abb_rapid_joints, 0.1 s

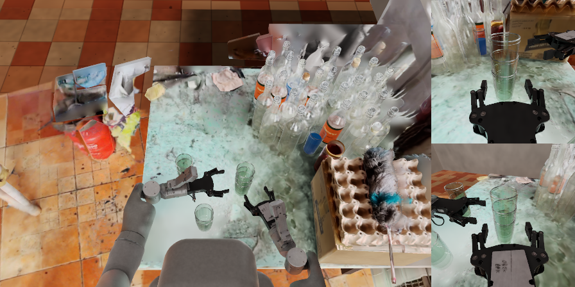R joints -33 13 -1 -115 8 0 16, 398 -164 160, 91 37 -16, 38 -93 1, 70. L joints -23 9 24 -54 -13 -15 -65, 464 -50 125, 19 -98 -7, -98 -19 0, 70. Camera -32 4 1272, 50 -2 -87, -2 -100 2
T_ROB_R: MoveAbsJ [-32.7,13.2,-1.1,-114.7,7.9,-0.1,15.8], vmax, fine, tool0;
T_ROB_R: g_MoveTo 69.8;
T_ROB_L: MoveAbsJ [-22.9,9.1,23.9,-54.3,-13.5,-15.0,-65.4], vmax, fine, tool0;
T_ROB_L: g_MoveTo 69.8;

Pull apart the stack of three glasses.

T_ROB_L: MoveAbsJ [-26.2,8.1,26.5,-48.2,-15.3,-18.1,-66.5], vmax, fine, tool0;
